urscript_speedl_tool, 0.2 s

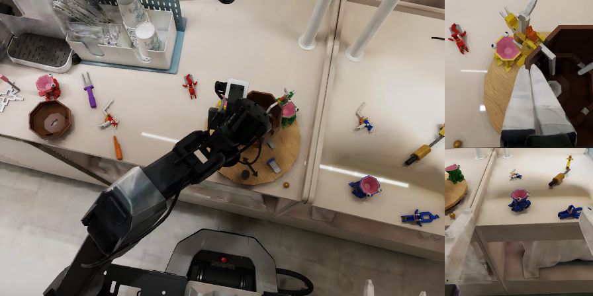R 351 748 -86, 18 12 98, 98 6 -19, 98. L 32 737 310, 14 67 73, 98 0 -19, 4. Camera 935, 0 96 28, 100 0 0

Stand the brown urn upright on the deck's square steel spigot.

speedl(in_tool([0.000, 0.000, 0.000, 0.00, 0.00, 0.00]), a=5) # right
rq_move(0) # right
speedl(in_tool([-0.003, 0.003, 0.005, 0.00, 0.00, 0.00]), a=5) # left
rq_move(255) # left
